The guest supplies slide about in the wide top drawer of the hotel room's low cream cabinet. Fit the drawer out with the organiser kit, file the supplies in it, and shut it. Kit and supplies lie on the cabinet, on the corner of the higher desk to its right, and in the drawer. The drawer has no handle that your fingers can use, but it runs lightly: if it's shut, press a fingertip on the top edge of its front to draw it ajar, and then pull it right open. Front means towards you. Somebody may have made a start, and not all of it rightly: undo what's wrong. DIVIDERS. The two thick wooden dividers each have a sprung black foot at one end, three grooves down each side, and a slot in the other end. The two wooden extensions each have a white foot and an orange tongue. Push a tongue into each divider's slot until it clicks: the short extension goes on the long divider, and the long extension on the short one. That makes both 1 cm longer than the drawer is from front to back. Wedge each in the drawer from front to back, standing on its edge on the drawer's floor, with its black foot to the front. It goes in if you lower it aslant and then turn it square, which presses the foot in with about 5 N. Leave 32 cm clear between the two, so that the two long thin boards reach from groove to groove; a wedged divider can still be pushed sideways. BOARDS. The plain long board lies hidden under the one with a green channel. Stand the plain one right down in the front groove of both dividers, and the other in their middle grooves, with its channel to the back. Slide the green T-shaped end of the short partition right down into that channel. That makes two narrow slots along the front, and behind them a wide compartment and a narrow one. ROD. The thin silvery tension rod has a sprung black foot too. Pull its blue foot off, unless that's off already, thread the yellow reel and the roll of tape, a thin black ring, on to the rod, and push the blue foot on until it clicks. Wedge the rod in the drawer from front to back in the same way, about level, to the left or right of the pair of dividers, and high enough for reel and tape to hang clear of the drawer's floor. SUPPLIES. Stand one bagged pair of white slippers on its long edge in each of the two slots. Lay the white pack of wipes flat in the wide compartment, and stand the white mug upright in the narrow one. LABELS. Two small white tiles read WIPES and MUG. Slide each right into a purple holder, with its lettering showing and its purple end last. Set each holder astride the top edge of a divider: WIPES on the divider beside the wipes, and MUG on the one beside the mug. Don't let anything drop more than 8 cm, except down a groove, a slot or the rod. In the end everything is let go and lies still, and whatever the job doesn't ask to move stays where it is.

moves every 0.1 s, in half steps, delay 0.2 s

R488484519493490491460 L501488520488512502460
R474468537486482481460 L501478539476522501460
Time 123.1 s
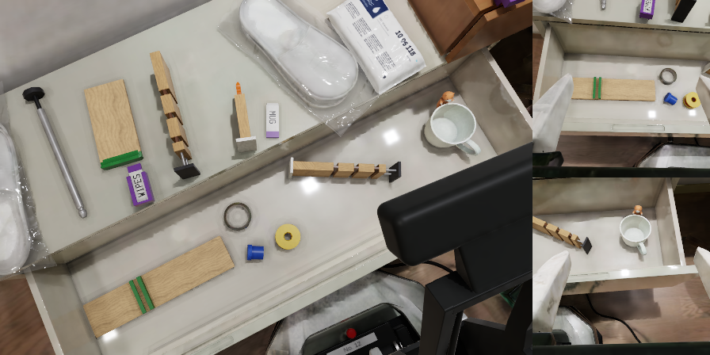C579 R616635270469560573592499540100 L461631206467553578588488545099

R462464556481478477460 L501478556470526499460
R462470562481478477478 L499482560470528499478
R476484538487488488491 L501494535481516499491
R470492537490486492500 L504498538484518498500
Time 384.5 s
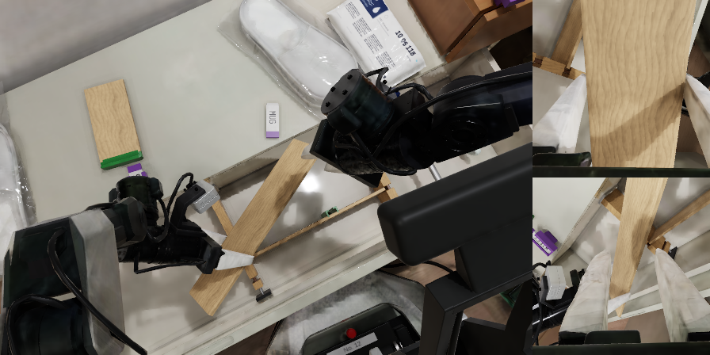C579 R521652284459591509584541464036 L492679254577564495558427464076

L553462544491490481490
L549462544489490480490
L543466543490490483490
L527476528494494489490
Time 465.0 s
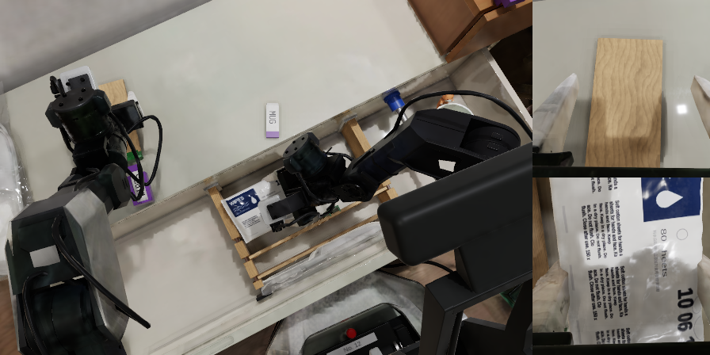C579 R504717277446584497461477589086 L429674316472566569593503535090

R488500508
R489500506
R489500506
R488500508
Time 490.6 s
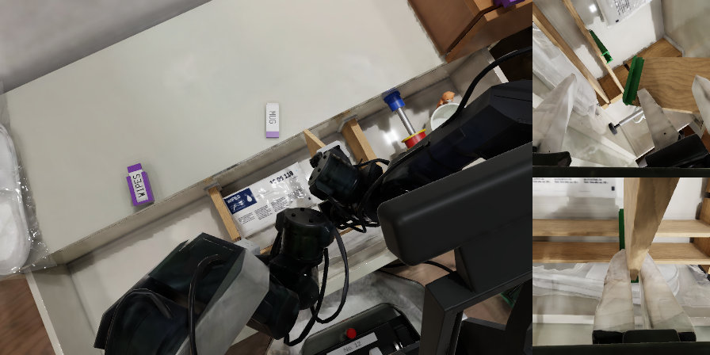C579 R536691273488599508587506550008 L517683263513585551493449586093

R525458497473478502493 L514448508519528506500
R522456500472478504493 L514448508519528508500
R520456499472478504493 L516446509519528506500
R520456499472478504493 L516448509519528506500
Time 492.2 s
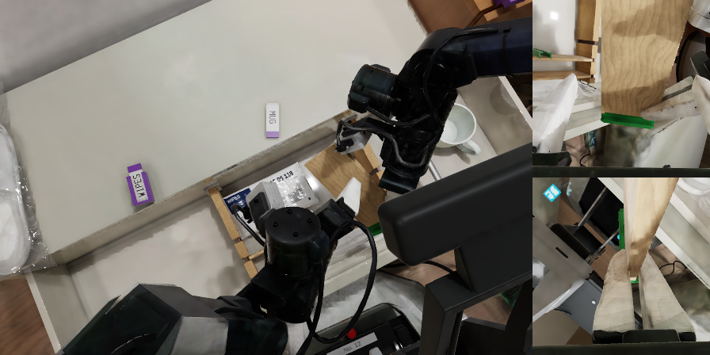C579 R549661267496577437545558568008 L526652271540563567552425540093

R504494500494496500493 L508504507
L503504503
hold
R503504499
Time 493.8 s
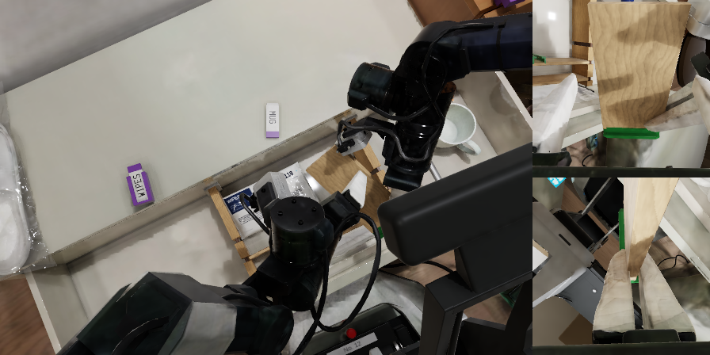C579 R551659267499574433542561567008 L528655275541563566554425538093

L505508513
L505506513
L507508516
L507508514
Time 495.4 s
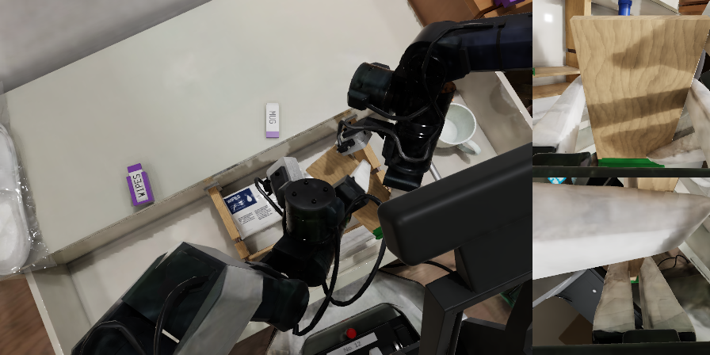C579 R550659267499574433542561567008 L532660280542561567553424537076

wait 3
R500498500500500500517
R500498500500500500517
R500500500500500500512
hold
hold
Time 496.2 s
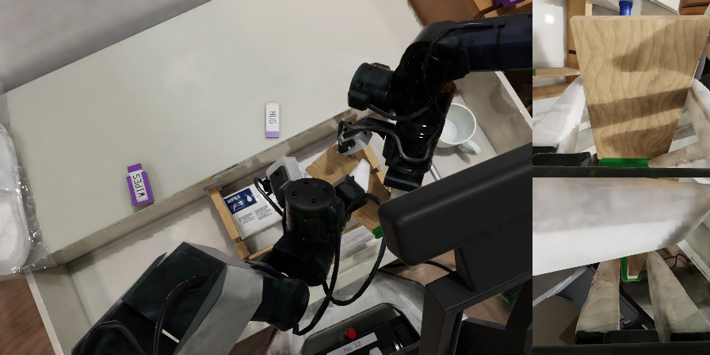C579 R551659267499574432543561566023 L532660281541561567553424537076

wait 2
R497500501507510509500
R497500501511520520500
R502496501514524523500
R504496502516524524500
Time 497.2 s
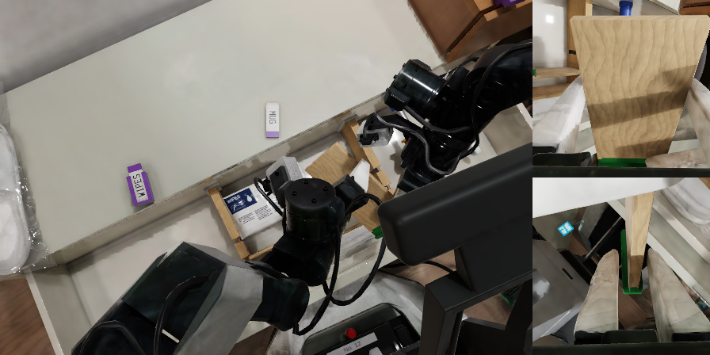C579 R549659267469579446542562566023 L532660281541562567553424537076

R504502495512522522500
R504502495512522522500
R503504497514522523500
R504504495514522523500
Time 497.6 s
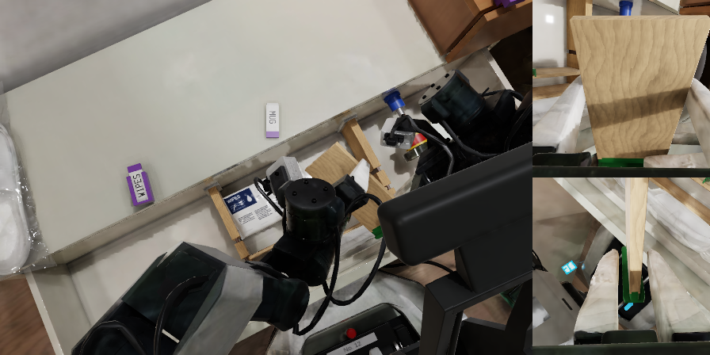C579 R548660267445575463542562566023 L532660281541562567553424537076

R507502494508514512500
R507502494
R500498500502500501476
R499498502502500501476
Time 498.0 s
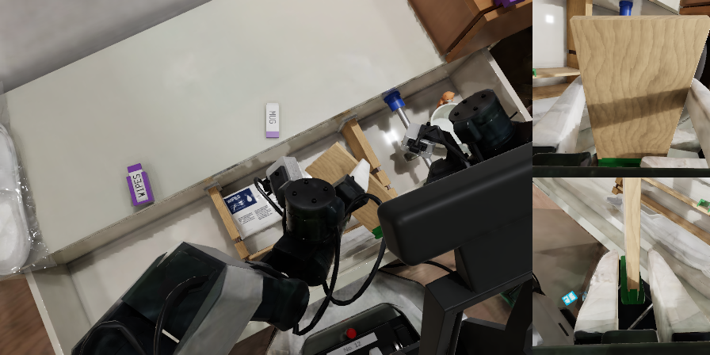C579 R549660266436572473543563565023 L532660281541562567553424537076

R499498502500500500490
R497498501499500502493
R499498502501502503493
R499498502500502500493
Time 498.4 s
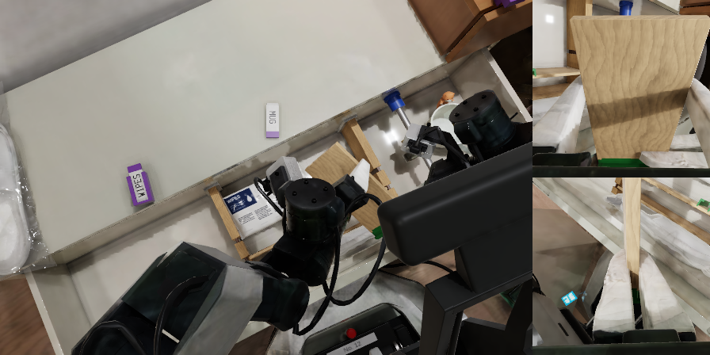C579 R549660266436572474543562565008 L532660281541562567553424537076

R497496501
R497496503
R497496503
R498498504
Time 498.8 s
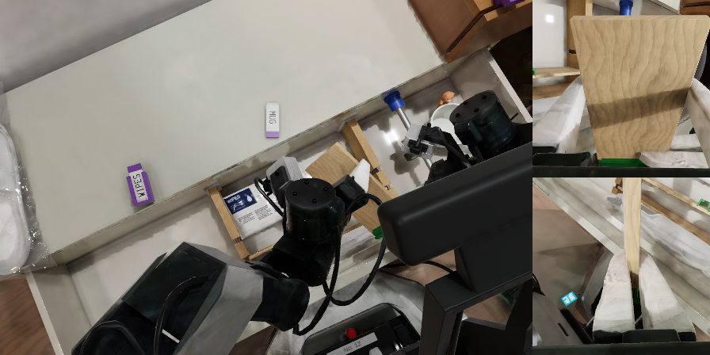C579 R549660266435572474543563565008 L532660280541562567553424537076

R497498503
R497498503
R497498501
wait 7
L500500500500500500516
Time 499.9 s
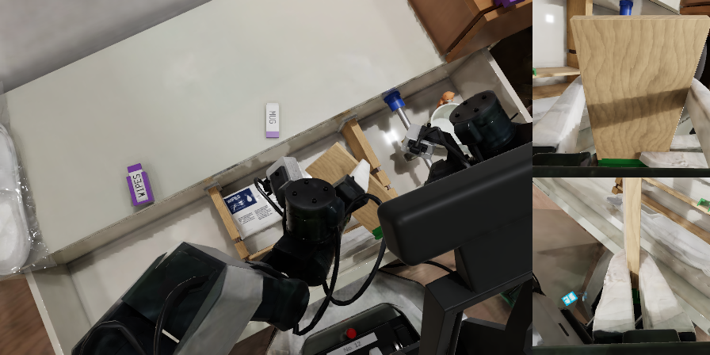C579 R549660266436572474543563565008 L532660280541562567553424537076

L500500500500500500516
L500500500500500500513
hold
hold
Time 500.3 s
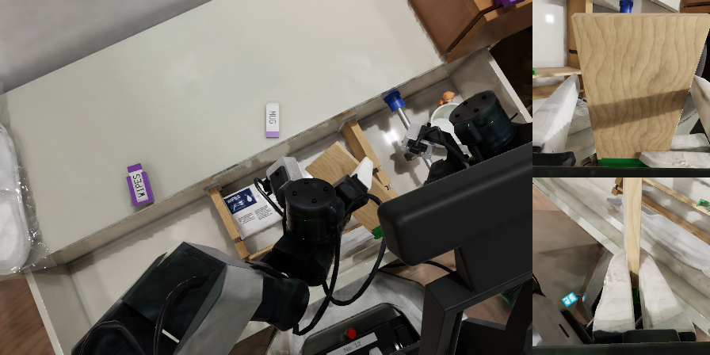C579 R549660266435572474543562565008 L532660280541562567553424537090

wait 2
L487482479
L474464459
L475460462
L479480476493490495500
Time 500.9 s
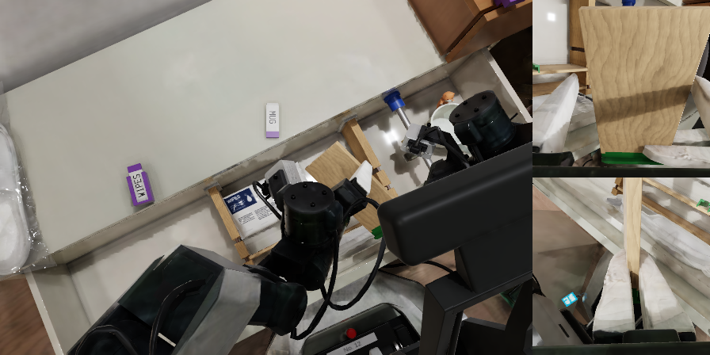C579 R549660266435572474543562565008 L530658276541563566554425538090

L482500480483482493500
L485518483476478495508
L489524489475476492508
R493522506505508489493 L491526496477474493500
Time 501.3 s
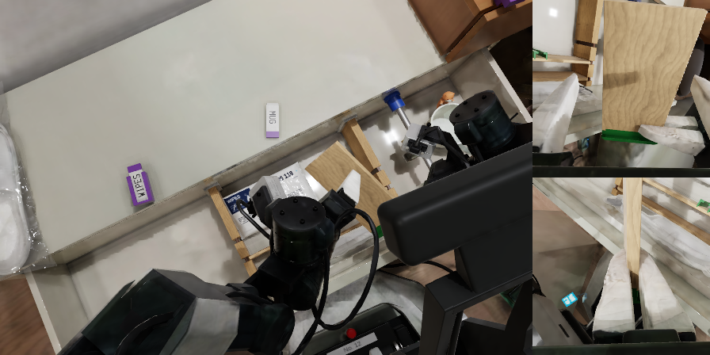C579 R549660267435572474543562565008 L526657272536567565545427551094

R485546509510516476493 L488528497476474495500
R476556505510516471493 L491530496474474494500
R476560501508516471493 L490530498475474492500
R475558503510516471493 L487530499475474492500
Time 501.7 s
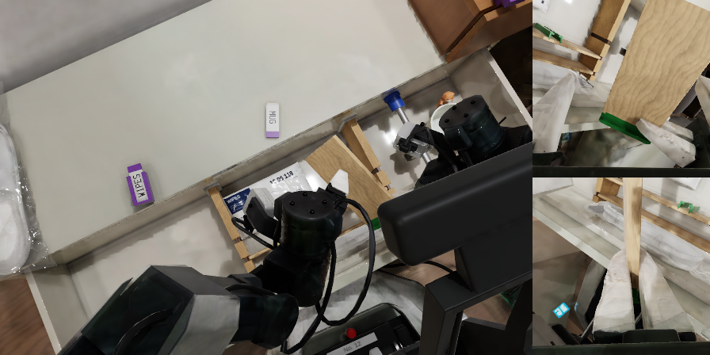C579 R547667269444581485558551564008 L524662271529576559528435570098

R476558501508516471493 L486532498473474493500
R477558499508516471493 L486530498474474494500
R475560503510518470493 L486530498474474494500
R476560501510518470493 L486532497474474494500
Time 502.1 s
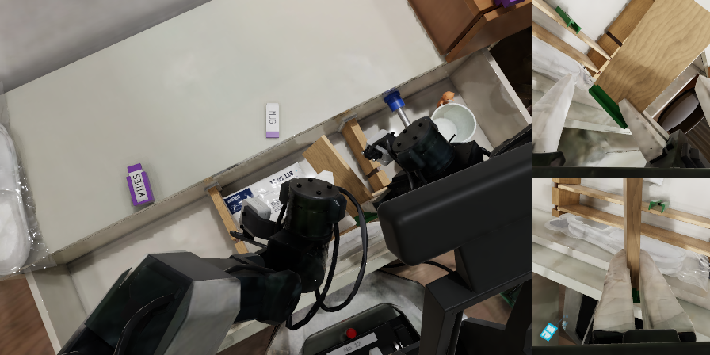C579 R544676271459591497573535558008 L522667270525583550511446584098

R476560501510516471493 L488532497474474494500
R477558504508516471493 L489530495473474491500
R477558504508516471493 L488530497473474491500
R480566507505508483493 L487528499477476493500
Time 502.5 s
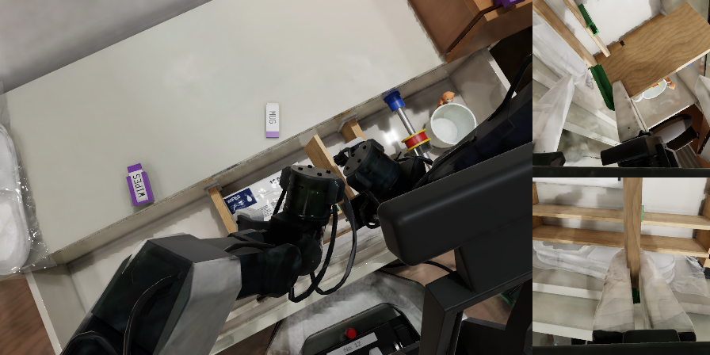C579 R540688273480598509586513549008 L519673269521590538491463592098

R484572508503502493493 L490526498479480494500
R495562511 L493522497483484495500
R500536506 L490524498483482495500
R500512500 L489528495477476493500
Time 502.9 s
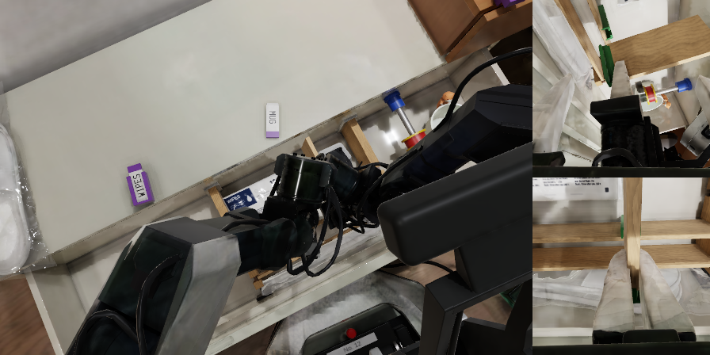C579 R536700275491599513590502543008 L517677269521594527474479594098

L486532497473474493500
L488532497473474493500
L488528497477476493500
L488524497481480494500
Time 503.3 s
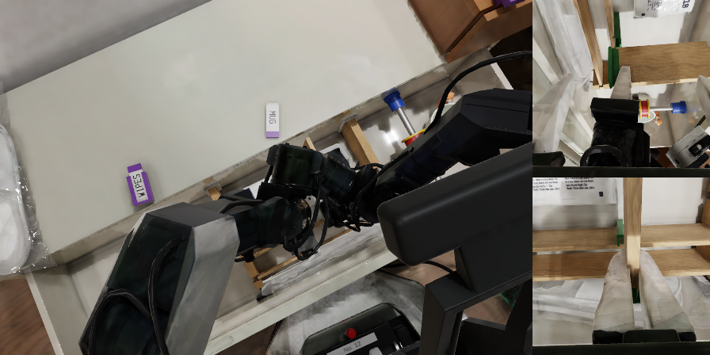C579 R537702276492599514590501543008 L516683267522596515457496590098

L490520498484484496500
L496514500490490498500
L496512498490492498500
L496514498489488495500
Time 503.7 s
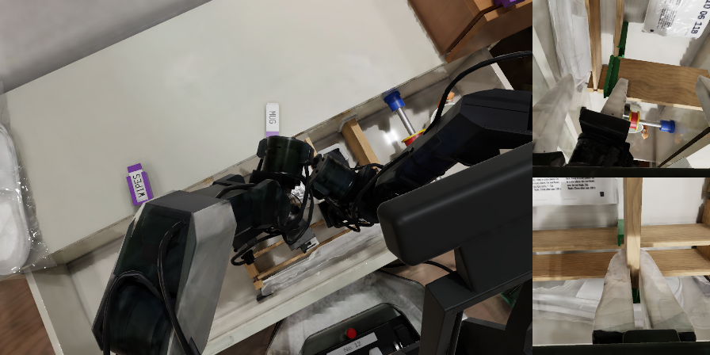C579 R536702276492599514590501543008 L514687267525597506446509584098

L493516497487486495500
L491518496486486497500
L494512498492492499500
L498506499
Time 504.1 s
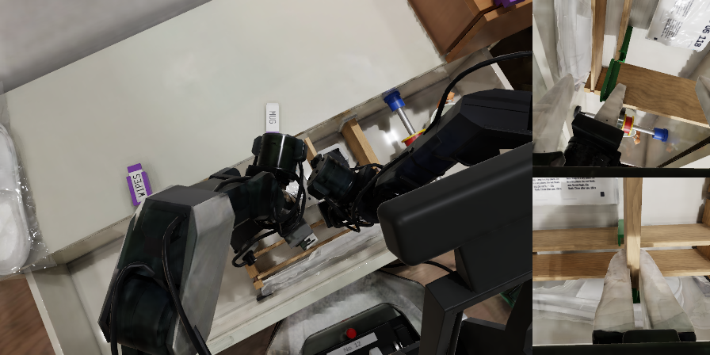C579 R536702276492599514590501543008 L513689266527596501439517578098

hold
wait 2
R500506504501500509493
R501512509501498518493
R511518511501500520493
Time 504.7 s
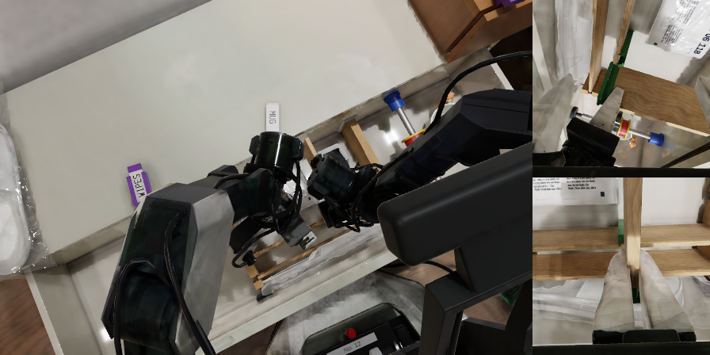C579 R535703275488598514590505544008 L513690266528596499438519576098

R514518514501500520493
R511512511502500512493
R511510505
R508508497
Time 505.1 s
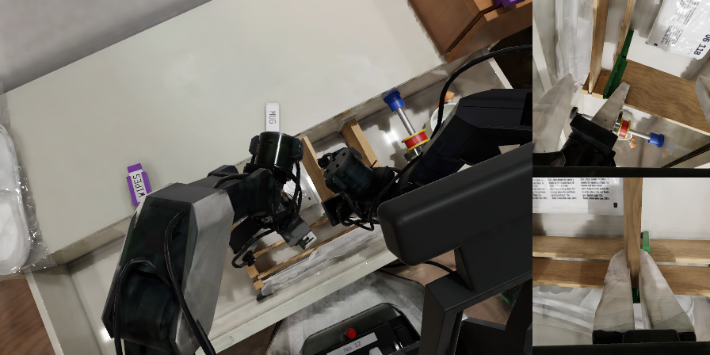C579 R536706277476596514588516545008 L513690266528596499438519576098

R507506492
R510506491
R508504490
R507502499
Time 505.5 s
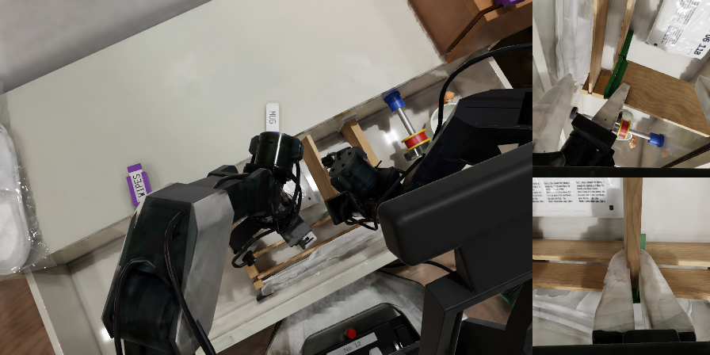C579 R537706277475596515588516544008 L513690266528596499438519576098

R509502504
R512502507
R517504507
R508506506498500488493
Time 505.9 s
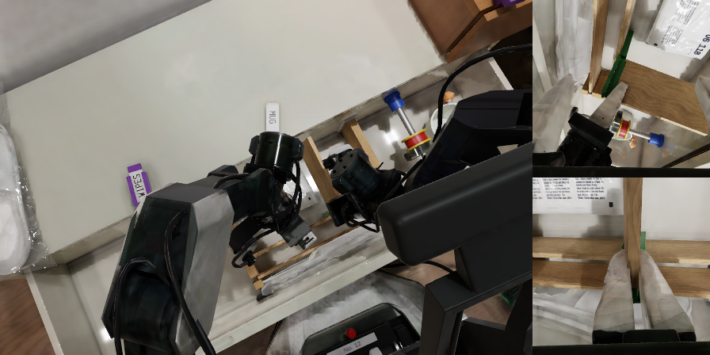C579 R537707277475596514588516545008 L513690266528596499438519576098

R498506506497500481493
R492506503498500484493
R490508503499502487493
R491510501498502488493
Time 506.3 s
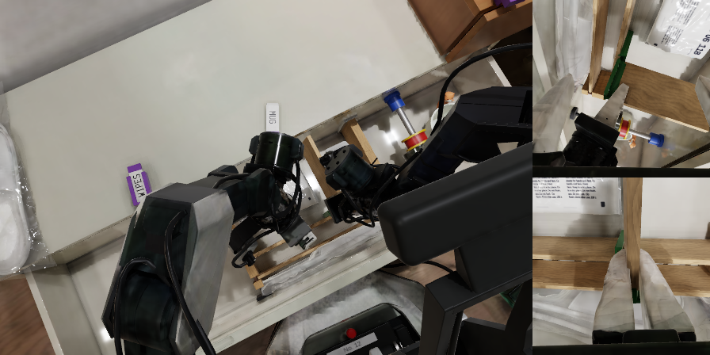C579 R537707278483598513589510545008 L513690266528596499438519576098

R491512501498500488493
R491510501500502489493
R496504500500502494493
hold
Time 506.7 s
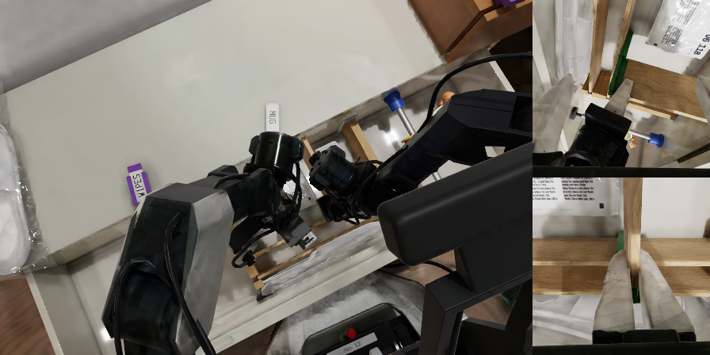C579 R535709278491599512589503545008 L513690266528596499438519576098

hold
hold
R500506500
R501514498
R503518499
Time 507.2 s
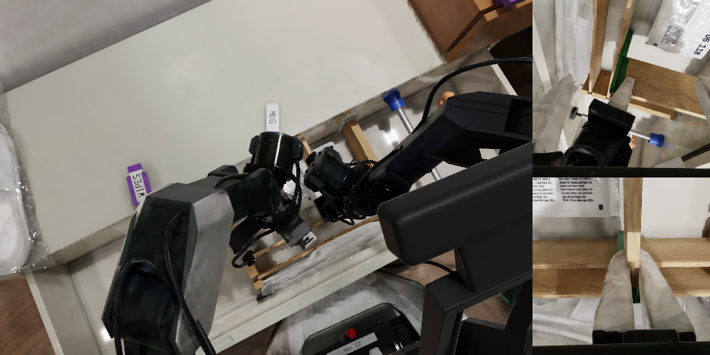C579 R535709278492599512589502545008 L513690266528596499438519576098

R502518501
R503518499
R503518499
R504518500
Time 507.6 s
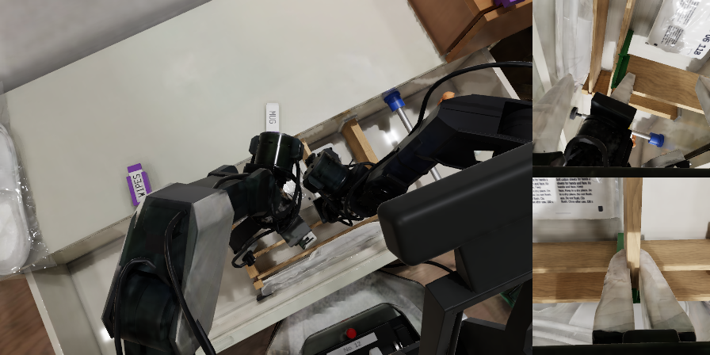C579 R535712278492599513590502544008 L513690266528596499438519576098

R504518500
R504518500
R504518500
R504518500
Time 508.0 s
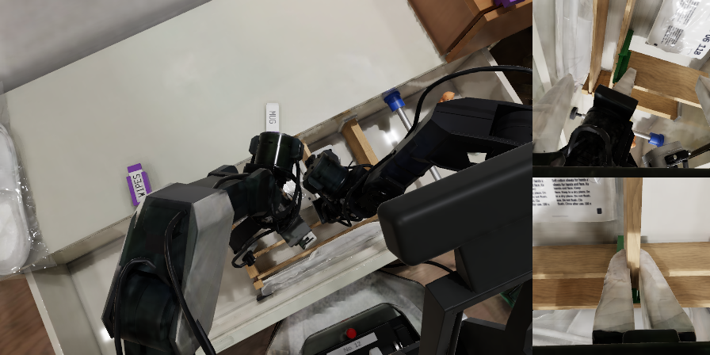C579 R535715278491599513590502544008 L513690266528596499438519576098

R504520500
R505520498
R505520498
R505520498
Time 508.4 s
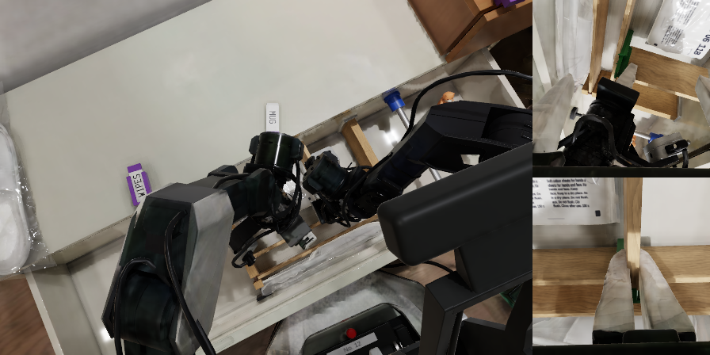C579 R535717278491599513590502544008 L513690266528596499438519576098

R505518498499500497493
R505518498
R504518500
R505520498
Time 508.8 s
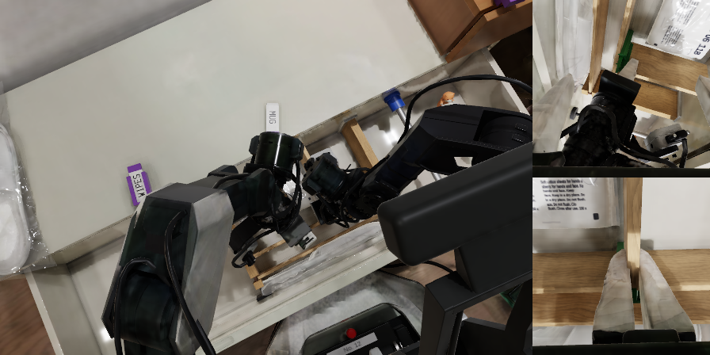C579 R535720278492599513590502544008 L513690266528596499438519576098

R507520499
R507520499
R507520499
R507522499
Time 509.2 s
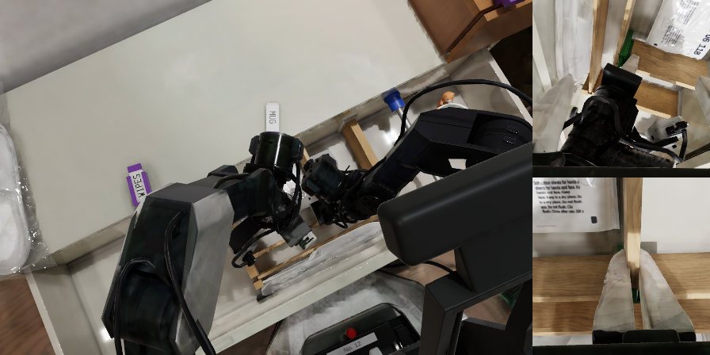C579 R535723278491599513590502544008 L513690266528596499438519576098

R508522497
R508516497
R507510499
R508508497
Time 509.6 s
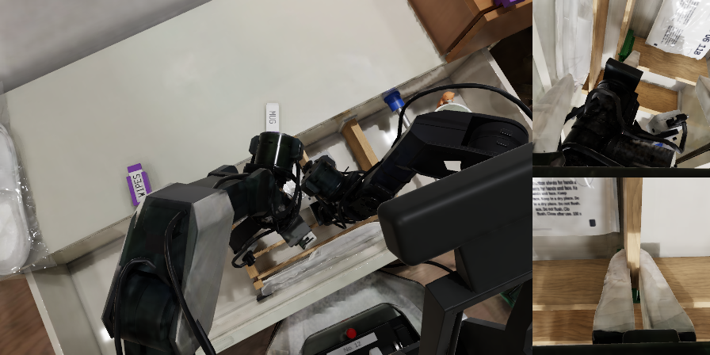C579 R535725278491599513590502544008 L513690266528596499438519576098

R507508499
R507506499
R507506499
R507506499
R507506499
R507506499
R507506499
R507506499
R507506499
R506506500
R504504500
R505504498
R505506498
R504506500
R504504500
R507504499
R507506499
R504504500
R504504500
R504504500
R507504499
R507506499
R504504500499502497517 L470492500503510503500
R505504498499502497517 L441484502505520509500
R504504500501500498512 L430480502504520510500
R500470500 L429476503506520511500
